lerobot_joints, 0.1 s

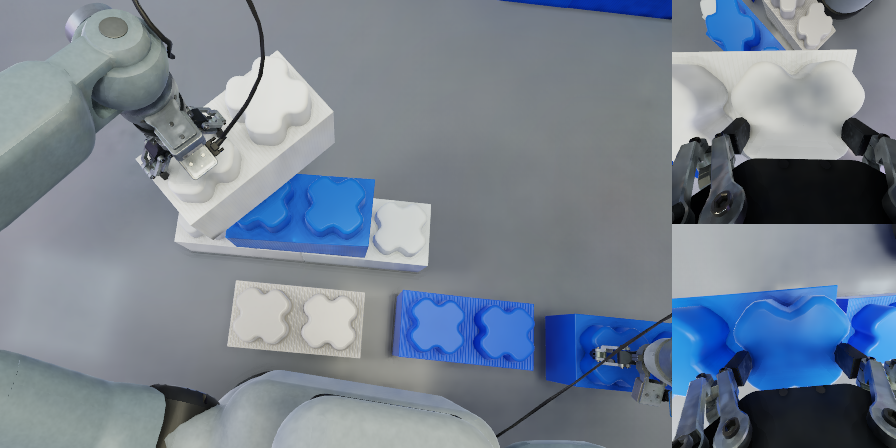R joints -87 -30 -11 108 -74 19 4, 195 -531 244, 1 0 -100, -7 100 0, 92. L joints -101 -45 134 -107 -36 -15 73, 385 308 556, -1 0 -100, -76 65 0, 92. Camera 149 44 1336, 21 3 -98, 16 -99 0
{"right_j1.pos": -87.4, "right_j2.pos": -30.1, "right_j3.pos": -11.4, "right_j4.pos": 108.0, "right_j5.pos": -73.5, "right_j6.pos": 19.2, "right_j7.pos": 3.9, "right_grip.pos": 90, "left_j1.pos": -100.8, "left_j2.pos": -44.9, "left_j3.pos": 133.7, "left_j4.pos": -107.2, "left_j5.pos": -35.7, "left_j6.pos": -14.7, "left_j7.pos": 73.2, "left_grip.pos": 91}

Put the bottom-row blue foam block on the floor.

{"right_j1.pos": -92.1, "right_j2.pos": -22.5, "right_j3.pos": -8.7, "right_j4.pos": 103.9, "right_j5.pos": -77.1, "right_j6.pos": 18.7, "right_j7.pos": 1.3, "right_grip.pos": 74, "left_j1.pos": -100.8, "left_j2.pos": -44.9, "left_j3.pos": 133.7, "left_j4.pos": -107.2, "left_j5.pos": -35.7, "left_j6.pos": -14.7, "left_j7.pos": 73.2, "left_grip.pos": 74}
